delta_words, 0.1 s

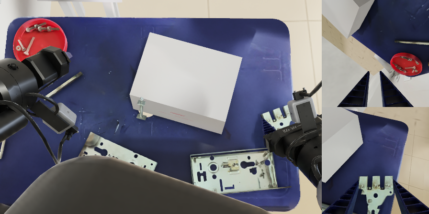R 261 866 189, -24 69 68, 94 -1 34, 69. L -187 734 271, 32 80 51, -79 52 -33, 24. Camera 906, 0 97 23, 100 0 0

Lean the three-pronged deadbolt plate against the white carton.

R left 4 up 7 near 1 ccw 3 tipright 2 close 19 L right 0 tipaway 0 open 1
